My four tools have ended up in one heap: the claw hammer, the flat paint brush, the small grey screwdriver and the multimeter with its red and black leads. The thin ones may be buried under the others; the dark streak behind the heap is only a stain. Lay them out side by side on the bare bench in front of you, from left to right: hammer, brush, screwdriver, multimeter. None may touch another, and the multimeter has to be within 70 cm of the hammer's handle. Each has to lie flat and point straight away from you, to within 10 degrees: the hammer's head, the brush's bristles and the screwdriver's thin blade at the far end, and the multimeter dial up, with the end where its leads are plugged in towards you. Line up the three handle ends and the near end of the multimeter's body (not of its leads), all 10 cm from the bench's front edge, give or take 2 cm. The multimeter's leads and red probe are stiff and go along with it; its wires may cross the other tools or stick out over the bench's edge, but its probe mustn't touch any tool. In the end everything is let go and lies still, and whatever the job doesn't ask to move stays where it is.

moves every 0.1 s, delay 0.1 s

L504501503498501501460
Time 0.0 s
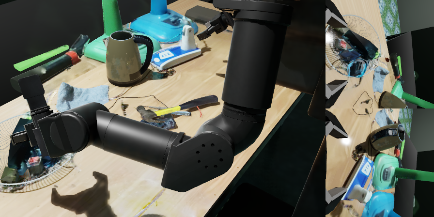C537 R538645570427561530538500592107e628607487 L419645422459559570586500551107e524602363

L509501507496503502460
L519502515491507504460
L527504520487509505467
L531504524486511505480
L532504524487511505490
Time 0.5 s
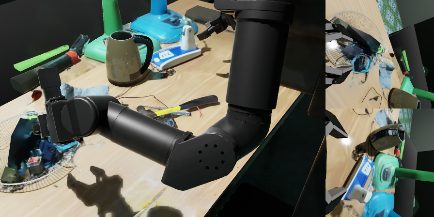C537 R538645570427561530538500592107e628607487 L429647428463568563591513540051e526602360

L521501516492508504500
L522502517492508503500
L525503519488510504500
L522502518492508503500
L522502517492509503500
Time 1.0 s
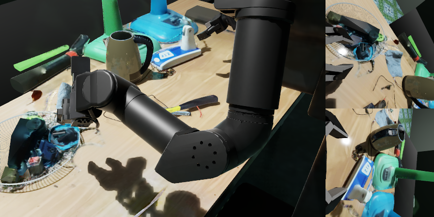C537 R538645570427561530538500592107e628607487 L440649437467576556594524523049e526600357

L526503519489511503500
L522501518492509502500
L521500518492509502500
L525502520489511503500
L521500519493510502500
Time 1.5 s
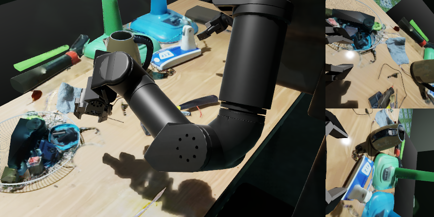C537 R538645570427561530538500592107e628607487 L451651444472584546595531502049e521598357

L522501519493510501500
L525502519490512502500
L521500519493510502500
L521501518493510501500
L526502520491512501500
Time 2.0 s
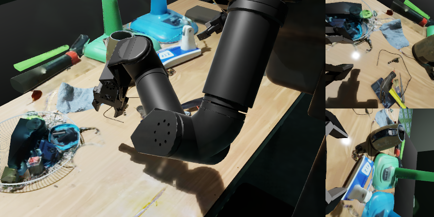C537 R538645570427561530538500592107e628607487 L461653452477590538593531482049e513597361

L520501517494510501500
L520501517493510501500
L524503519490512501500
L520503516493510500500
L519504515493510500500
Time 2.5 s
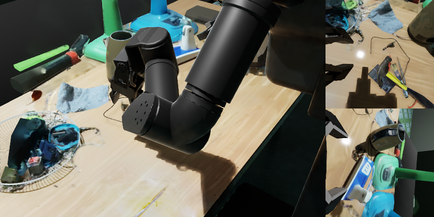C537 R538645570427561530538500592107e628607487 L474653461483594530587528460049e506597369

L523505517491513500500
L519504515493510500500
L518503515493510500500
L523504518491512499500
L518503516494510499500
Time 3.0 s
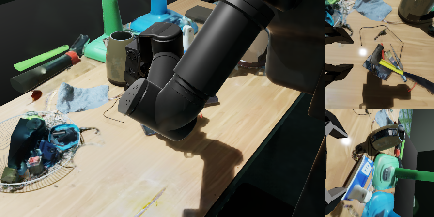C537 R538645570427561530538500592107e628607487 L485655469490598518578519440049e501596379

L517503516494510499500
L523505517492513499500
L519503515494511499500
L517503514494510499500
L518504515493511498500
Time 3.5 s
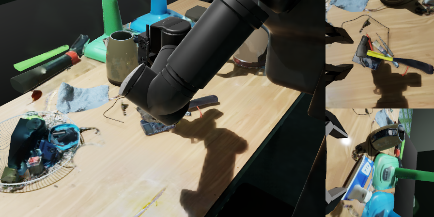C537 R538645570427561530538500592107e628607487 L495657476495599509566510425049e499596391

L518503516494510498500
L512507511496507499500
L510510508497506499500
L509510505497505499500e496495512
L506508505497504499500e494494512
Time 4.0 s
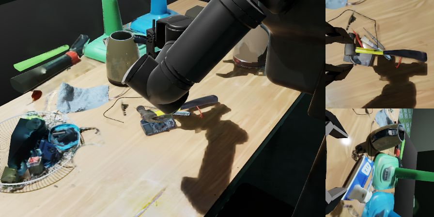C537 R538645570427561530538500592107e628607487 L503660482499600502555502416049e499596399

L503505504498503500500
L502506503
L501508501
L501509500499501500500
L501509499
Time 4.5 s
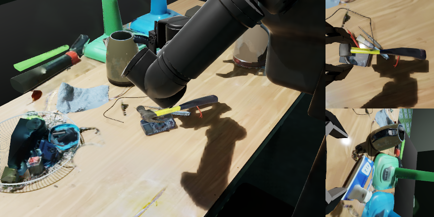C537 R538645570427561530538500592107e628607487 L504663483499600501552501415049e499595402

L501507500
L501504499
L501502499e496497502
L500502499e496497502
L498500500
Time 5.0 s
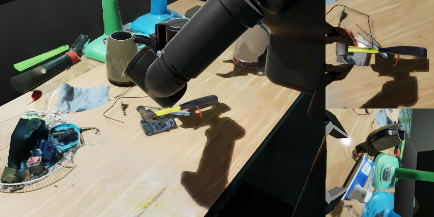C537 R538645570427561530538500592107e628607487 L504664483500600500552500415049e499595403

hold
hold
hold
L498503502500502500500
L495506505500503500500
L493518506499503500500
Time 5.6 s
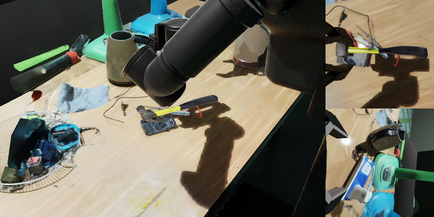C537 R538645570427561530538500592107e628607487 L503665484500600500550500413049e499594404

L494526506
L495519503499501500500
L498517500
L499517500
L500518498
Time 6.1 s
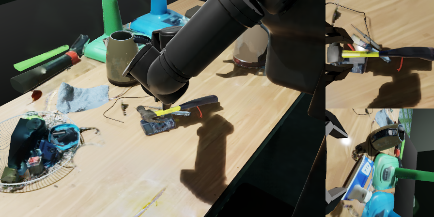C537 R538645570427561530538500592107e628607487 L502675486500600500547500412049e501595407

L500514499
L500511499
L500509500
L500508499
L500508500
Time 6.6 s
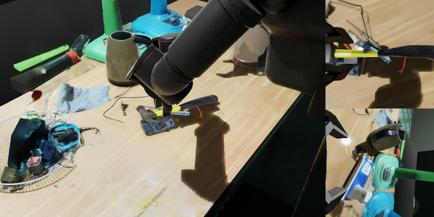C537 R538645570427561530538500592107e628607487 L502680486500600500547500412049e503596408

L499508500
L500508499
L500506499
L500503499
hold
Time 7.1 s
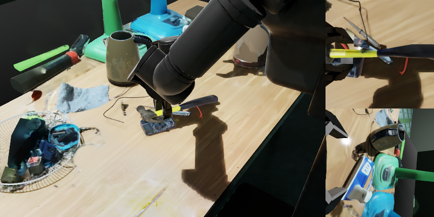C537 R538645570427561530538500592107e628607487 L502683486500600500547500412049e504597408

hold
L500501500500500500460
L500501500500500500460
L499500500500500500462
L500500500500500500481
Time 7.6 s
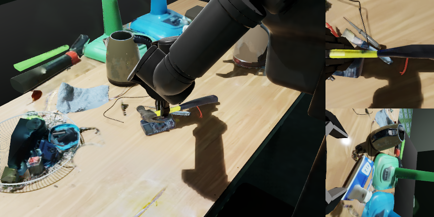C537 R538645570427561530538500592107e628607487 L502683486500600500547500412019e504597408

L500500500500500500482
L500500500500500500482
L500500500500500500482
L500494500
L500489500
L500476502
L500465505
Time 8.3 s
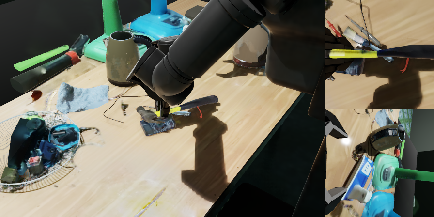C537 R538645570427561530538500592107e628607487 L502680484500600498548498412019e502596407

L500469507
L500478506
L500488504
L500493504
L500495503
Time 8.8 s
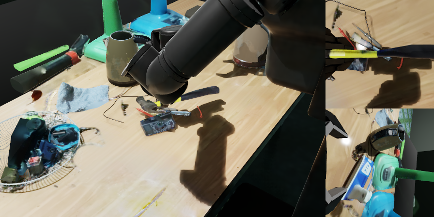C537 R538645570427561530538500592107e628607487 L502672485500600498548499412019e500595406

L500495504
L500496504
L500496504
L500497503
L500498502
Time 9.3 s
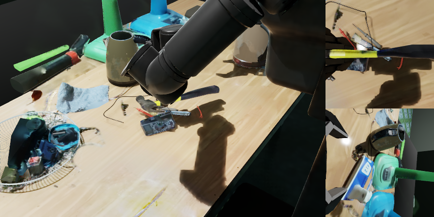C537 R538645570427561530538500592107e628607487 L502671485500600499548499412019e499594405

hold
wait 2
L497499497500502499490
L494500493500505499490
L487501485500511499490
L482501479500515499490
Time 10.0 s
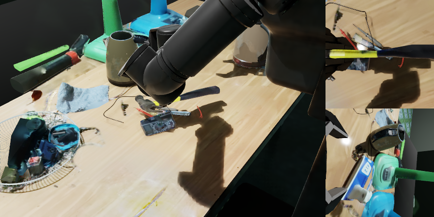C537 R538645570427561530538500592107e628607487 L500671483501600500540499408019e496593402

L478501475499517499490
L478502474499518499490
L478502474499519499490
L477502473499519499490
L476502473499518499490
